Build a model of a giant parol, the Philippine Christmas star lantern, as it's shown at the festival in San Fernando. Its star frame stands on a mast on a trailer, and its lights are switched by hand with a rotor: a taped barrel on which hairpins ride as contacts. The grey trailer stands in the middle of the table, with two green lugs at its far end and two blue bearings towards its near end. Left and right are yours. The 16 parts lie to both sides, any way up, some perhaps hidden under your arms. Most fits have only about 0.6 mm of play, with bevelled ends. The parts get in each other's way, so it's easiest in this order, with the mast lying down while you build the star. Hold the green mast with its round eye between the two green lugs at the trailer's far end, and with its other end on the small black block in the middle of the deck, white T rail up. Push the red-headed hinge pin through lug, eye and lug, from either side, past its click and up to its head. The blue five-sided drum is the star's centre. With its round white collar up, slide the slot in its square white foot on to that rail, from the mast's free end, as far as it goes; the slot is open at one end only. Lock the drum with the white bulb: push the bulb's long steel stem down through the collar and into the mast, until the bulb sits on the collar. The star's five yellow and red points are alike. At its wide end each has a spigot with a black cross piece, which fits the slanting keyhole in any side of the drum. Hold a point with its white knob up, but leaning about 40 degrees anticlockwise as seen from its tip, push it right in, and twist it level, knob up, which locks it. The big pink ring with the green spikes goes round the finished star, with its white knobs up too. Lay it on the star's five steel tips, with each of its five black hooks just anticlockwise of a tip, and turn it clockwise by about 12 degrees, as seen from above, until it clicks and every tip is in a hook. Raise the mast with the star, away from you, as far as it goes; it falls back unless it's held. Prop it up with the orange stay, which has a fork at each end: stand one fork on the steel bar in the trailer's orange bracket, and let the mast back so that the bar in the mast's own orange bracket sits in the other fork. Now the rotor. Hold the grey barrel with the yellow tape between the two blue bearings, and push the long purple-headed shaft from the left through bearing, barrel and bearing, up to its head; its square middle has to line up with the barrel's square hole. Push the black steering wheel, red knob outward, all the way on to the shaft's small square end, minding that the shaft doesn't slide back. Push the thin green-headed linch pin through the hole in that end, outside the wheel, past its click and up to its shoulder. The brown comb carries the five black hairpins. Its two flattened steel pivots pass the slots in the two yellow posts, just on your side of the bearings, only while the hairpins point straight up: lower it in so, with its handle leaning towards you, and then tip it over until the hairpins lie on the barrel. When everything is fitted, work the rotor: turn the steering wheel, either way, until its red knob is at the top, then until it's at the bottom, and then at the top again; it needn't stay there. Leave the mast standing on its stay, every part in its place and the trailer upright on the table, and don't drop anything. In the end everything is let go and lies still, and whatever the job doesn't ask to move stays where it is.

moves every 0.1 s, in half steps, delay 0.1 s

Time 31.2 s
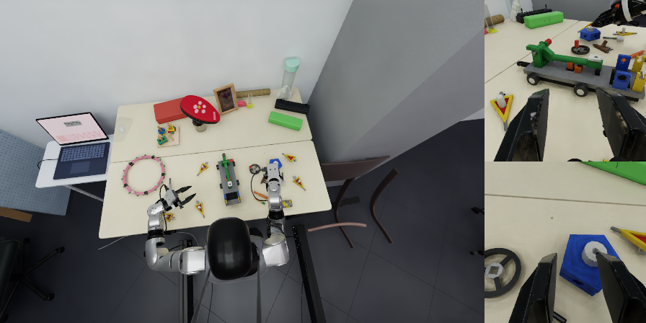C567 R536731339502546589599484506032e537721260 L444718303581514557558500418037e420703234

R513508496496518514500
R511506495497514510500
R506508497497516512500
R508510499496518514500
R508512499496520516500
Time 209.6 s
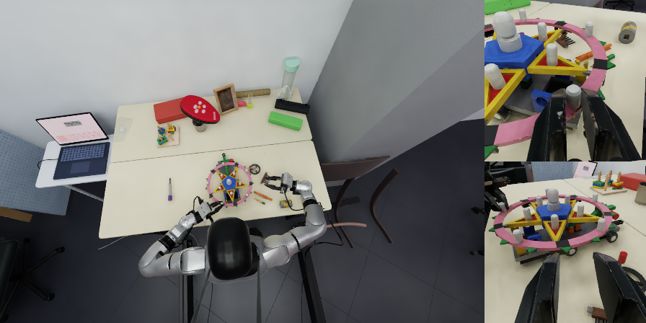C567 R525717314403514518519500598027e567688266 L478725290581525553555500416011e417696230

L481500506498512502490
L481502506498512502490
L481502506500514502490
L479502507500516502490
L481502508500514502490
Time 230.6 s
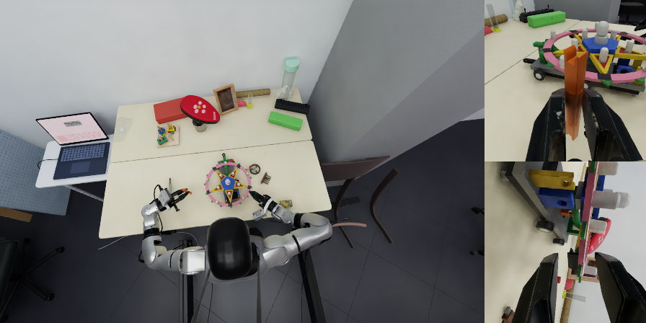C567 R507728304421525556475403509030e570683263 L438717303581514557558499418012e419700236

R477492525
R486472518493498509500
R488454513484492516500
R491442509475488523500
R491436511470488527500
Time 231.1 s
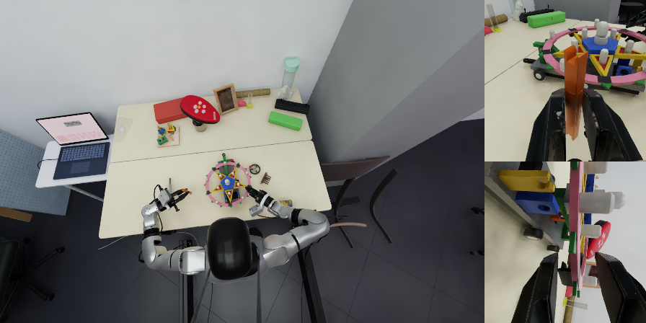C567 R503725308419525553479403513030e568683266 L438717303581514557558499418012e419700236

R488428517470488532500 L504500513494494501490
R483420520471488537500 L509500527488488502490
R482418528471490537500 L517500542477480503490
R486418532471494537500 L520502549471474504490
R487418543471498539500 L522506549469472506490
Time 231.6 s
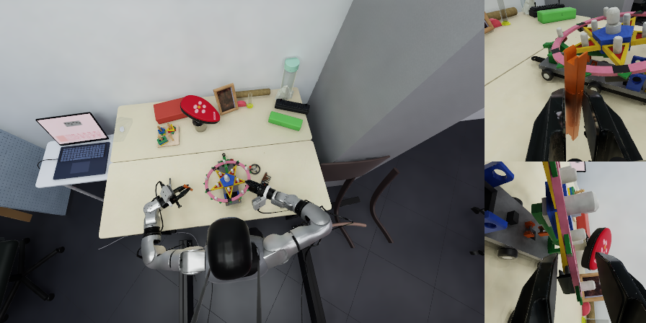C567 R502713311411520541495407536030e568678267 L440716308576519563565494424012e418698237

R484418546473500539500 L524508547469470506490
R485418557473502539500 L523508541469470506490
R486418563475506539500 L524510537467468506490
R485422571475510539500 L540512531473474507490
R487424575475514539500 L559514528477480505490
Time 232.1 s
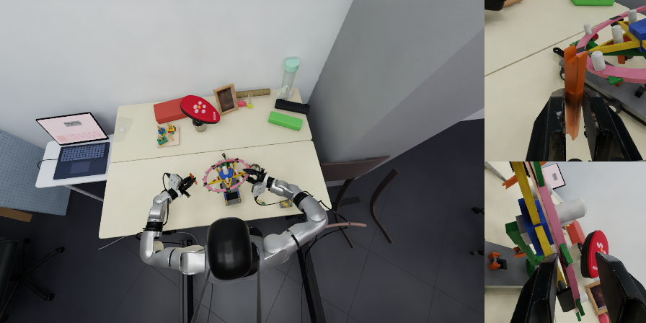C567 R498700321408508538516419556030e565678271 L445716319559535573581484443012e417695241

R493442556484510528500 L545514514485490504490
R495452554489512523500 L549512508492496503490
R493454556489514521500 L560510508
R490450561489516525500 L577504512
R494456562484514518500 L580508508
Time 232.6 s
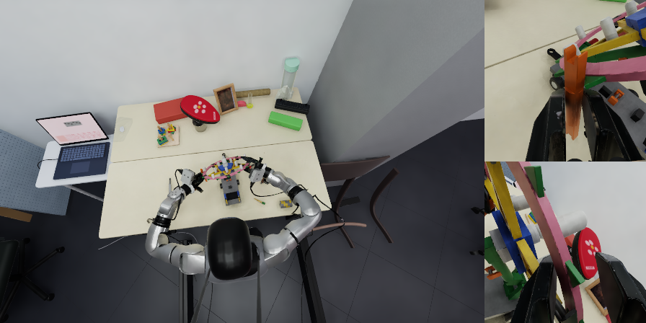C567 R495693332410499544533432565031e561680276 L455717324551541576586482452012e419698248

R494458564482512512500 L603514497496512498490
R492456560481510510500 L606518493494514497490
R488466547481504506500 L605520495494516497490
R484476530483498504500 L605510495497518496490
R479476520487496504500 L599508494497520494490
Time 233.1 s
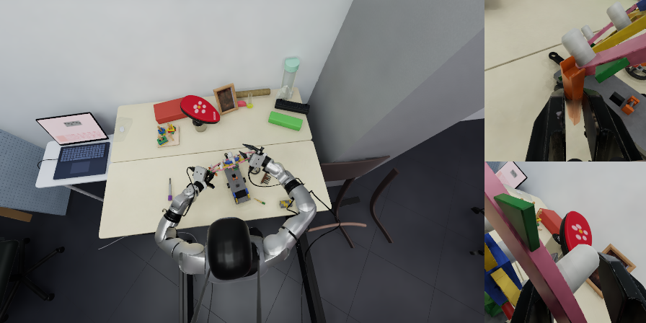C567 R498689345416503555543443570031e557679280 L466720329543545578590486459012e425703255

R471478508489492505500 L592504491497520492490
R466480502489488505500 L592502487497524492490
R464482499492488503500 L591498485499524490490
R465482494495488505500 L585494480499526490490
R463484493495488505500 L579488478502528488490
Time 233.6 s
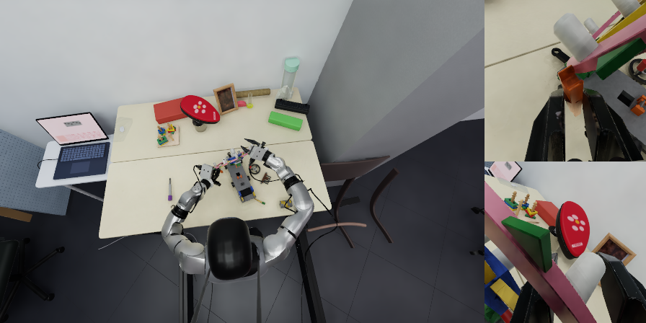C567 R499688350419509557545448573031e554678282 L471723332539547579592487462013e429705259

R459484493493486505500 L573486477502528488490
R458486497490486503500 L571484479502526488490
R458486499490486503500 L569484480503524488490
R458486499490486503500 L567482482503524488490
R459486493494486503500 L565482482503524490490
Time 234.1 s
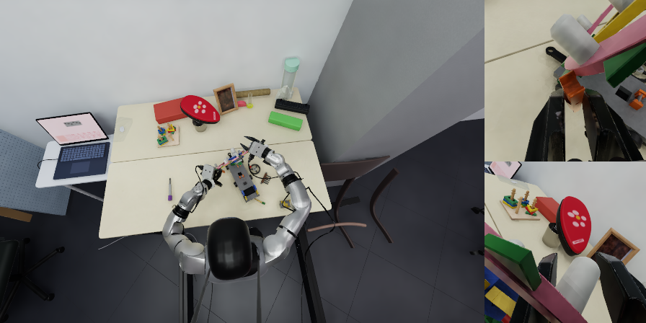C567 R499688353419513557545453575031e552677284 L473724331541548577591486460013e430705259

R461486487495486505500 L563482484503522490490
R462486485499486506500 L561482483503522490490
R462486483499486506500 L559482483503522490490
R462486483501486506500 L559482483503522490490
R462486483501486504500 L559482483503520490490
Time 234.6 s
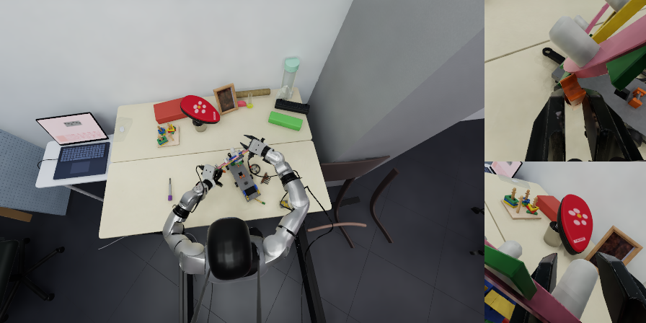C567 R498688354419515557545454577031e550677285 L473724331542548577590485460013e430705260

R462486483501486504500 L559482483503520490490
R462486483499486504500 L559484483503520490490
R462486483499486504500 L553472482507508493490
R462486483501486506500 L544460483511494495490
R460486481501486506500 L573460479511490493490
R460484481501486506500 L603460479509494489490
R458486481501486506500 L620464477508502487490
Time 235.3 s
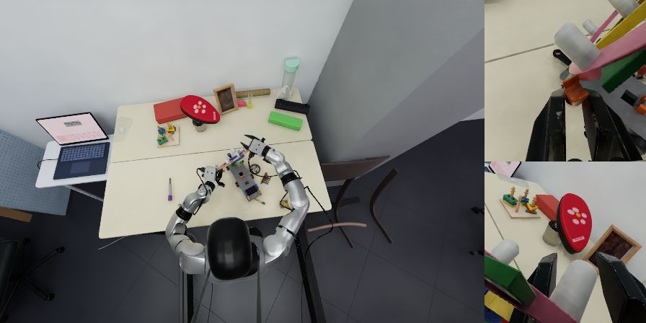C567 R500688355420515558547454576032e550677285 L474723330529547583596489474012e432708260

R445484473501480506500 L623472483506514487490
R434486465499474506500 L620478489504522486490
R426492460499470504495 L615480496506524487490
R419494456498466504505 L609478496507526489490
R413496453498464504500 L606478491507528491490
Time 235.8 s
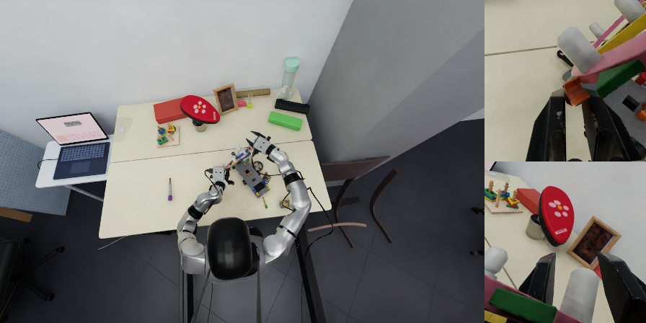C567 R506687358426513566554453570034e552677284 L481723332519547586598485487012e441712263

R408496450498462504500 L606478487507532493490
R402496447497460506500 L607480485505532493490
R398496447497458506500 L609480484505534493490
R394496444497458506500 L611482482505534495490
R392498442498456504500 L614482478505536495490
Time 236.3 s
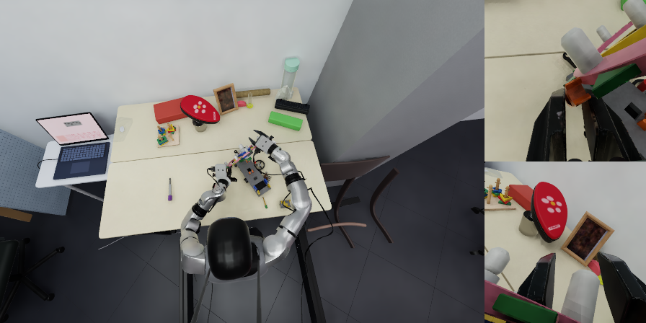C567 R509687360428514569556453568034e552676284 L483723335516546588598483491012e445713265

R389498440498454504500 L610482476504538497490
R385498439497452506500 L606482471504540497490
R383498437497452506500 L607482469504540497490
R383498437497452506500 L605482469504540497490
R381498437497452506500 L605482469504540497490
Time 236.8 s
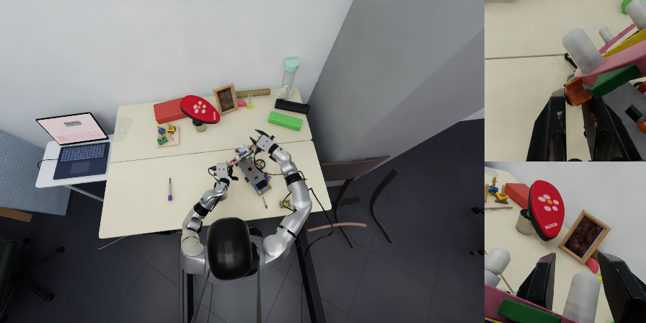C567 R510686360429514570557453567034e552676284 L484723336514545588598482493012e446713266

R381498437497452506500 L605482469504540497490
R383498437497452506500 L605482469504540497490
R383498437497452506500 L605482469504540497490
R381498437497452506500 L500500500500500500490
R381498437497452506500
R385500439498454504500 L515496496
R400506447496460503500 L525492493502510500490
R404508448496460503500 L530492490502512502490
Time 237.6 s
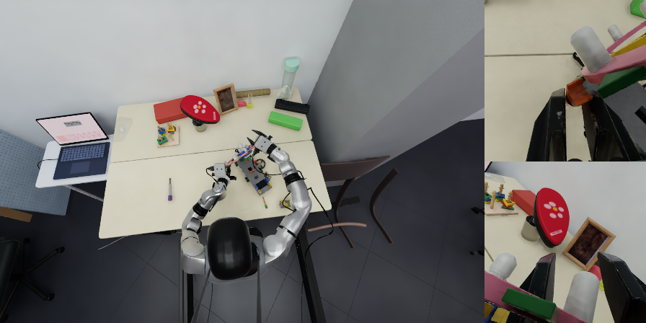C567 R506685359426512567555453569034e552676284 L481724337512546588598481497012e446713265

R406508450494460501500 L530492490504512502490
R410510450494462501500 L530492490504512502490
R413512453494464501500 L530490490504514502490
R415514453494466501500 L532490488504514502490
R415514453494466501500 L530490488504514502490
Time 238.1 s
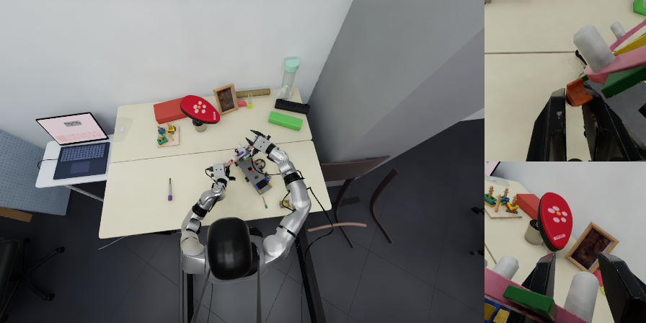C567 R505684358424511565553452570034e551676284 L480725336511547588598482497012e445713264

R419514456492468501500 L532488490504514501490
R423516458492468501500 L532488490504514499490
R427518458492470499500 L534488490504514499490
R430518461492472499500 L534486490504514499490
R432520461492472499500 L535486492504514499490
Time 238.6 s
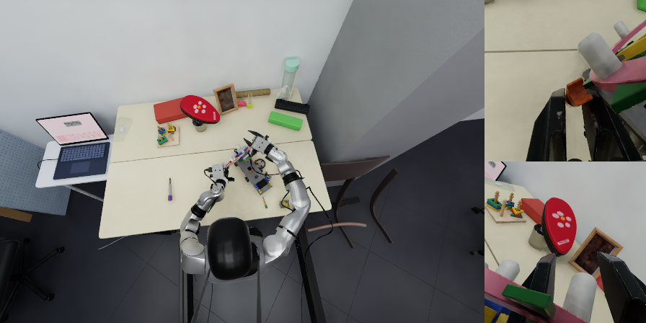C567 R502683357422510562551452571034e551676284 L478725335510547588599484497012e444713264

R434520463492472499500 L537486493504514497490
R434520463492474499500 L537486493504514497490
R436520464492474499500 L537486493504514497490
R436520464490474499500 L537486493504514497490
R436520464490474499500 L537486493504514497490
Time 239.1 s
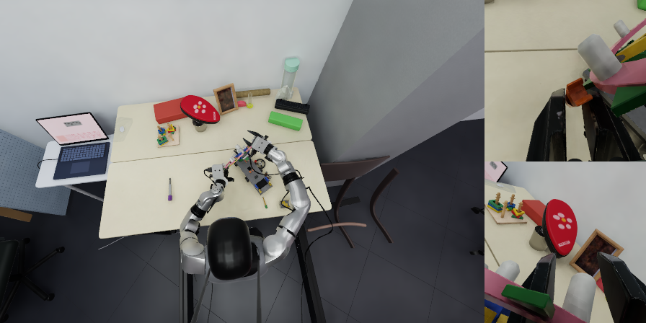C567 R502683357422509562551452572033e551676284 L478725335510547587599484497012e444713263

R438522464490474499500 L537486493504514497490
R438520464490474499500 L537486493504514499490
R438520464492474499500 L537486495504514499490
R438522466490474499500 L533486492504514499490
R440522466490474501500 L532486488506514497490
R443522469490474501500 L528486485506514497490
R449524473488478502500 L526484485506512497490
R456528478488480500500 L522484485504512497490
R462530481486482500500 L518484482504512497490
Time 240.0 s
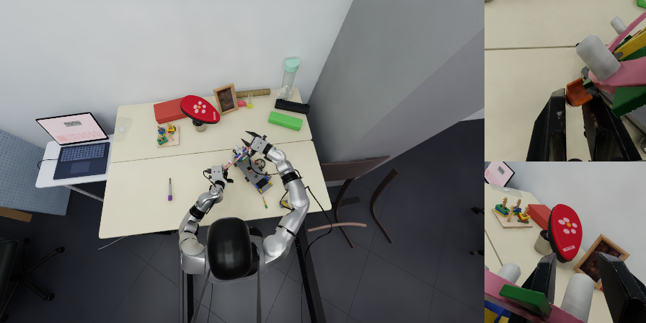C567 R500683356419508558548453574033e550677285 L477726334511547587599484496012e442714262

R466530484486484500500 L513486479504510497490
R470530486486486502500 L505488478504508497490
R470530486488486502500 L493490477504506499490
R473528489488488502500 L483494476
R475526489488488500500 L487494476
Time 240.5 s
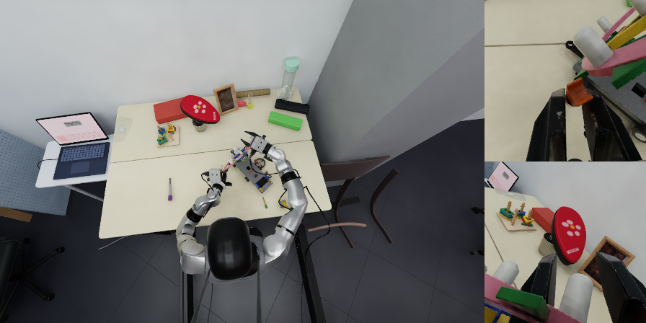C567 R499683356418507556548455576032e549678286 L476724329516546587598481492012e439714259

R473528487488488500500 L491494479
R473528487488488500500 L492496483
R471526486488486498500 L498496488
R470526486488486498500 L497498490
R470526484488488498500 L496498487
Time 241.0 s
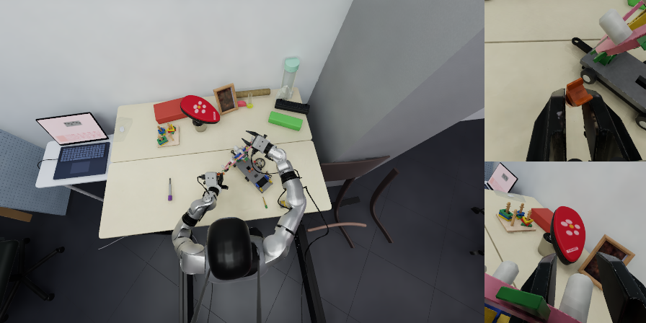C567 R500684357418507556548457576032e548678286 L473724326517546587598481491012e436714255

R470526484488488500500 L492500487
R470526484488486500500 L494498487
R470526486488488500500 L497498490
R468526484490486499500 L501498492
R468526484490488499500 L503498494
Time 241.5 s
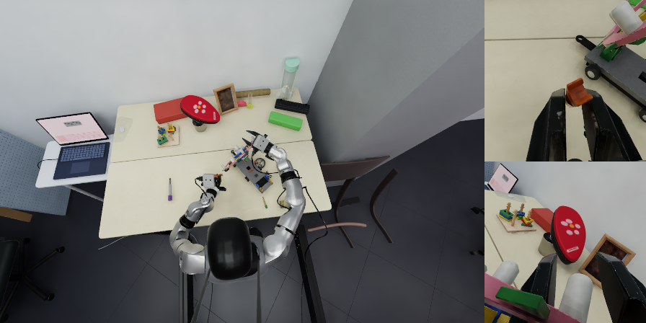C567 R501684357417506556549458577032e547679286 L471724324517546587598481491012e434714253

R470526484490488499500 L504500497
R468526484490488499500 L504500497
R470526484490488499500 L504500497
R468526484488488498500 L504500497
R468526484488488498500 L504502497
R468526484488488498500 L502502498
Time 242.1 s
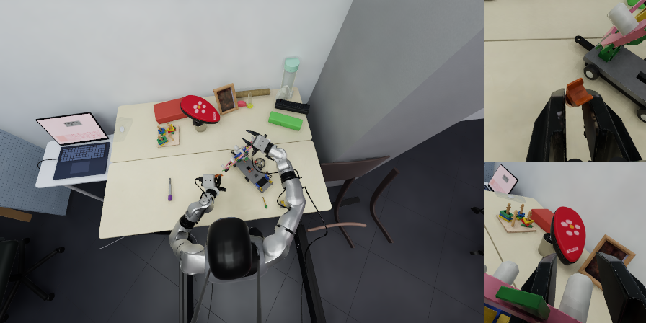C567 R501684357417506556549458577032e547679286 L471723324517545588598481491012e434714253

R468526484490488497500
R468526484490488497500
R468526484490488497500
R468526484490488499500
R473516487490488499514
R479508489490488497507
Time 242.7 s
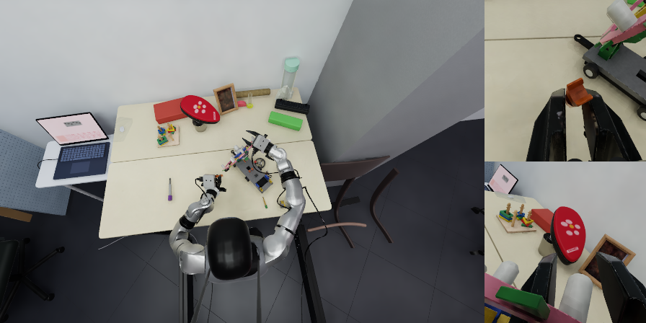C567 R500684357417506555548458577035e547679286 L471724324517545587598481490012e434714252

R489500495490490499500
R498488500492492499500
R500482502496494501500
R500478502498496502500
R501472504
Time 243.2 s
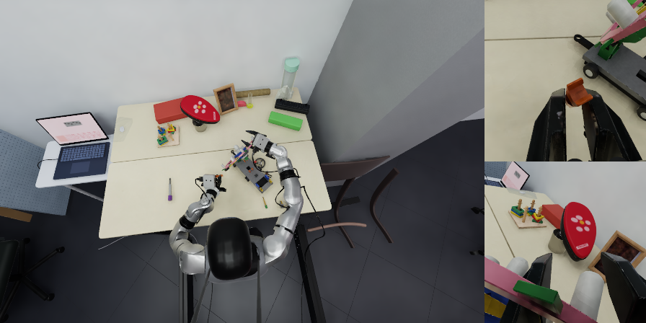C567 R500685356414513550542462582039e545678287 L471724324517545587598481490012e434714252

R499468504
R499470504501498506500
R496474501503498506500
R494474501503500506500
R494474501505500507500
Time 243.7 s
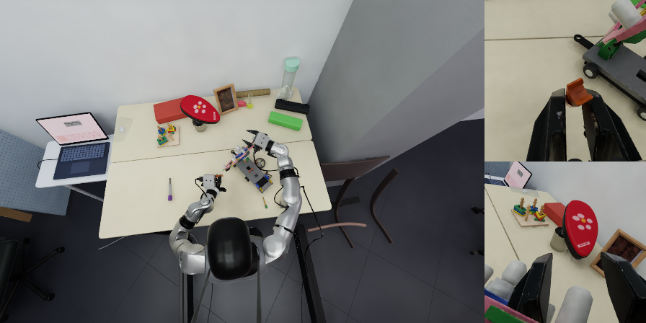C567 R501685357414514549542463583039e544678288 L471724324517545587598481490012e434714252

R494474501503500506500
R496474501503500506500
R496478501503500504500
R498484500
R498486500
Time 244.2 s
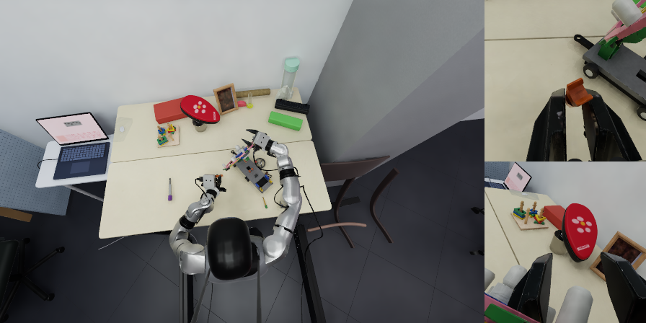C567 R500683357414513549542463583039e544677288 L471724324517545587598481490012e434714252

R500488500
R502490502
R502490502
R502492500
R500494500
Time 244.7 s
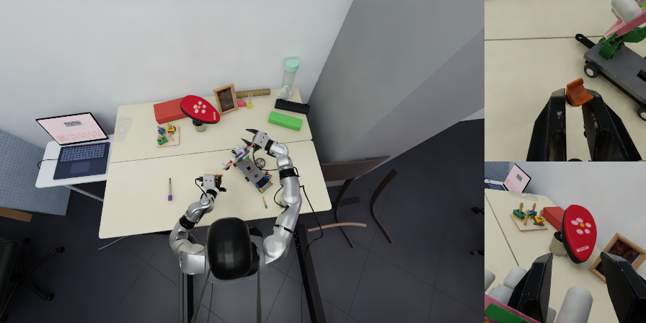C567 R500683357414512549542463583039e544677288 L471724324517545587598481490012e434714252

R500494500
R502494500
R500494500
R500496500
R502496500
R500496500
hold
R500498500504500502500
R498500500506498503500
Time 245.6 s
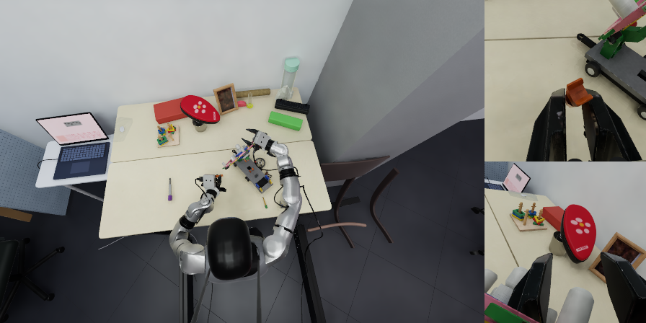C567 R500683357414512550543463583039e544677288 L471724324517545587598481490012e434714252

R498502502505498505500
R500506502
R500508502
R498510500
R498510500500498500500
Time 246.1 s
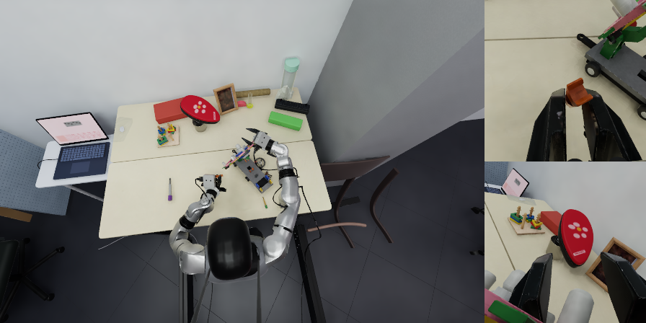C567 R500682357414508550543461581039e542678288 L471724324517545587598481490012e434714252

R496512499
R500512500
R498512500
R496512499
R496512499
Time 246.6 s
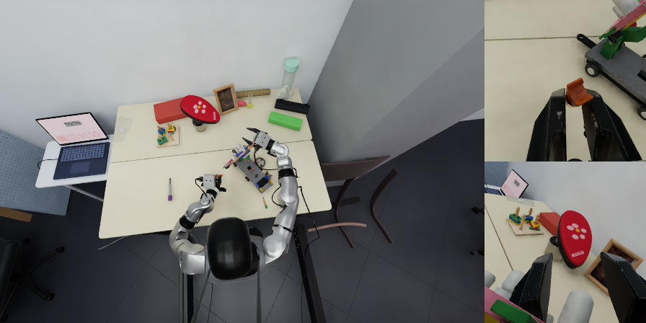C567 R501682358414507550543460581039e541679289 L471724324517545587598481490012e434714252

R494512497
R494510497
R498512498
R500512500
R498512500
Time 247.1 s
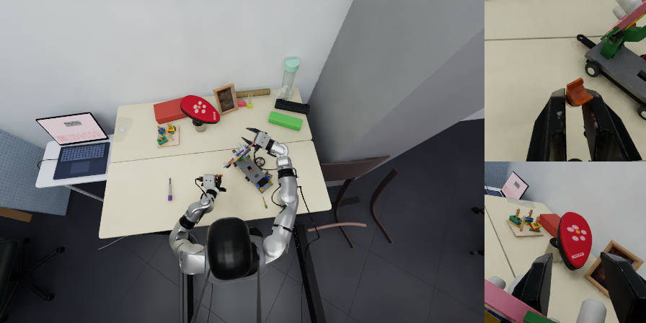C567 R500682358413506549543460581039e541679289 L471724324517545587598481490012e434714252

R500512500
R500510500
R500510500
R500508500
R500508500
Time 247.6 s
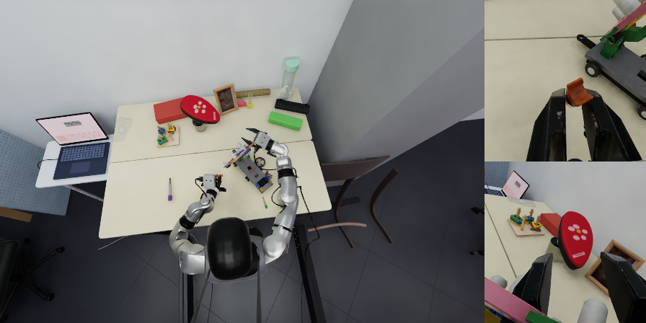C567 R500682358413507549543460581039e541679289 L471724324517545587598481490012e434714252

R500506500
R500504500
hold
hold
hold
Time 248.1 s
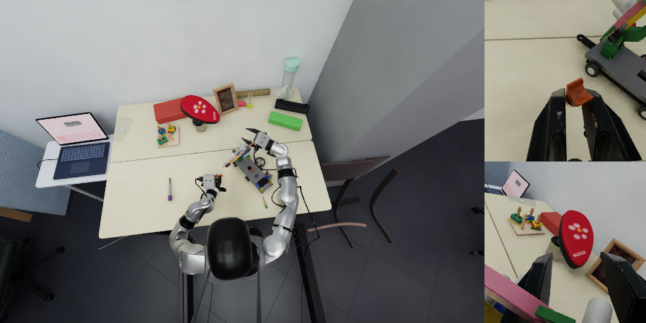C567 R500682358413507549543461581039e541679289 L471724324517545587598481490012e433714252

hold
L491506491499508506490
L480512483497518512490
L465518471494528517490
L458522464490532519490
L457520458488536519490
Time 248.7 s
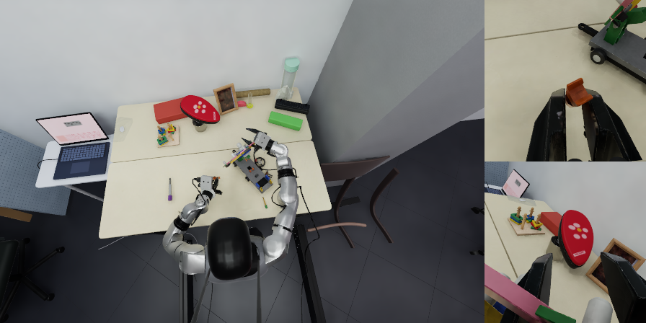C567 R500683358413507549543461581039e541679289 L465727320525550583597491477012e427708249

L457516458486536518490
L455512456485534520490
L453510456485532522490
L453510456483532522490
L453506456483532522490
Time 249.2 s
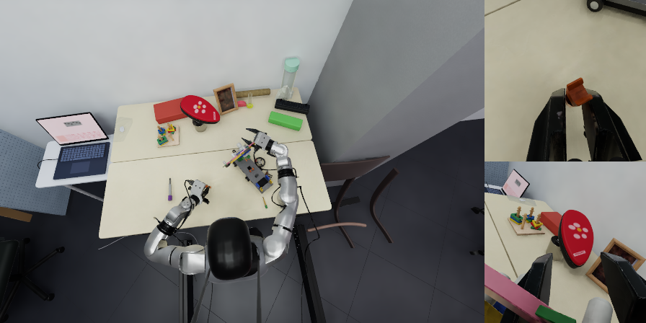C567 R500683358413508549543461581039e541679289 L457730310536563569589500454012e418697243

L453506456481530522490
L451504456479530524490
L451502458479528524490
L449502455479528524490
L449502455479526524490
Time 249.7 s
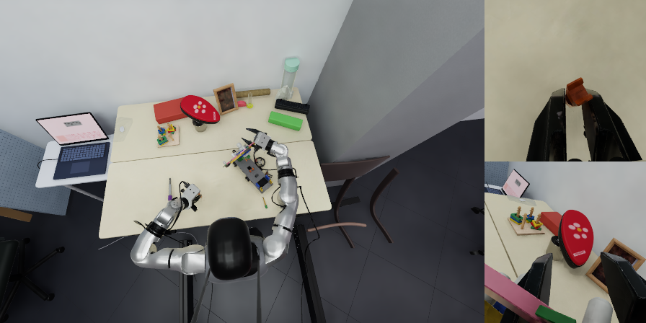C567 R500683358413508549543461581039e541679289 L448730300539579548574505432012e414684239

L451498460479528526490
L451498460479528526490
L449500459479526526490
L449504457476526527490
L452504462478526528490
